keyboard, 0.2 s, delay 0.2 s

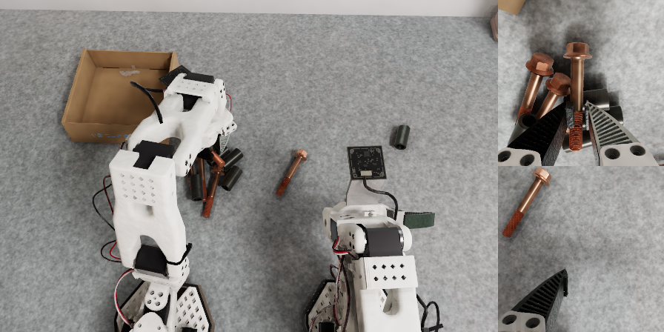R 124 521 182, -2 88 48, 100 2 1, 111. L -55 534 292, 0 100 0, 79 0 61, 10. Camera 566, -1 90 44, 100 2 0

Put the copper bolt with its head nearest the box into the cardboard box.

L> a3 r24 w7 k2 x10
